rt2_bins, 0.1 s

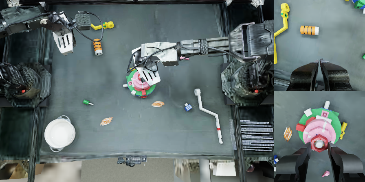R 13 -28 116, -1 0 -100, 90 43 -1, 31. L 126 242 174, 6 -19 -98, -96 -27 -1, 0. Camera -264 -1 990, 24 0 -97, -1 -100 0

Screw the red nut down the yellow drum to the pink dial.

0 127 128 128 128 128 114 255 128 128 128 128 128 128 255
